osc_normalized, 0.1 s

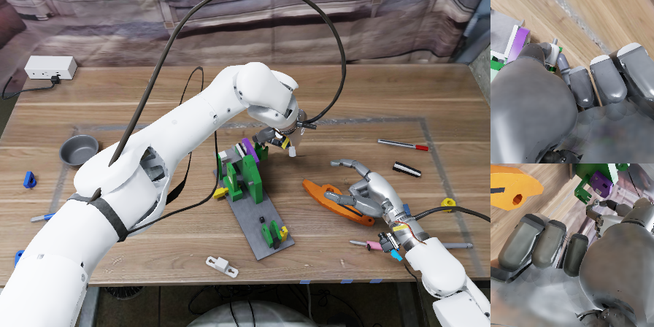R 487 -178 138, 27 94 -20, -93 31 20, 85, tips -55 -113 235, -55 -217 235, -14 -141 137, 7 -140 130, 21 -146 122. L 633 -27 124, 59 58 -56, 34 -81 -48, 13, tips -55 159 216, -56 181 217, -25 149 131, -6 151 126, 10 156 118. Camera 37 28 877, 57 -1 -82, -3 -100 0

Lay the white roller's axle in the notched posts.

[0.000, 0.000, 0.000, 0.000, 0.000, 0.000, -0.85, 0.000, 0.000, 0.000, 0.000, 0.000, 0.000, 0.000, 0.000, 0.000, 0.000, 0.000, 0.000, 0.000, 0.000, 0.000, 0.009, -0.006, -0.017, 0.000, 0.000, 0.000, 1.00, 0.000, 0.000, 0.000, 0.000, 0.000, 0.000, 0.000, 0.000, 0.000, 0.000, 0.000, 0.000, 0.000, 0.000, 0.000]
